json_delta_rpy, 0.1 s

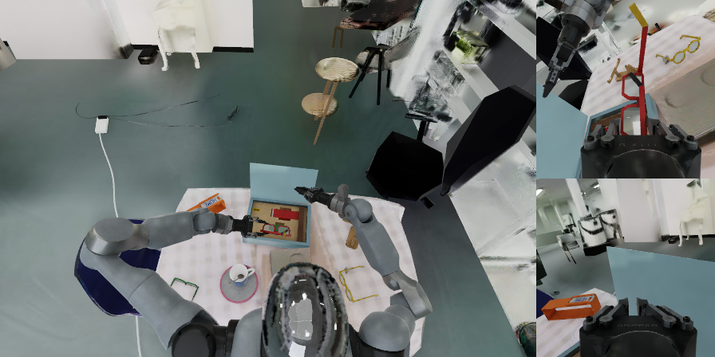R 651 -66 254, 58 76 -30, 72 -64 -26, 13. L 475 63 197, 21 -83 -51, -86 9 -50, 39. Camera -114 61 1258, 63 0 -78, 2 -100 1

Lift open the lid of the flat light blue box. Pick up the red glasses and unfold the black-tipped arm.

{"right": {"position": {"x": -22.1, "y": -4.5, "z": -4.6}, "rotation": {"roll": 4.7, "pitch": 3.1, "yaw": -0.4}, "grip": 0.24}, "left": {"grip": 0.00}}
